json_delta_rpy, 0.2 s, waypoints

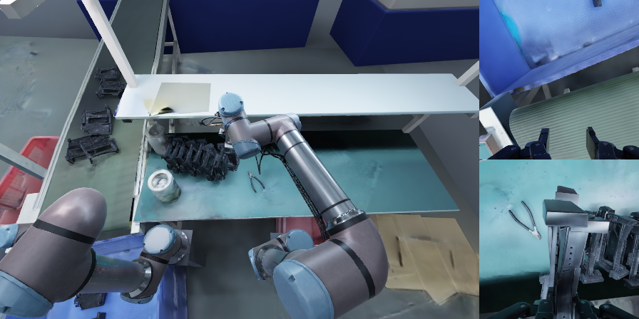R 402 -5 355, 32 -4 -95, 11 99 0, 18. L 67 684 60, 32 -17 -93, 20 97 -11, 45. Camera -127 -23 1032, 53 -1 -85, 3 -100 2

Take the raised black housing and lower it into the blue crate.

{"right": {"position": {"x": 0.0, "y": 0.0, "z": -0.4}, "rotation": {"roll": 0.0, "pitch": 0.1, "yaw": 0.0}, "grip": 0.00}, "left": {"position": {"x": 79.2, "y": -20.6, "z": 78.1}, "rotation": {"roll": -2.2, "pitch": -6.8, "yaw": -11.9}, "grip": 0.52}}
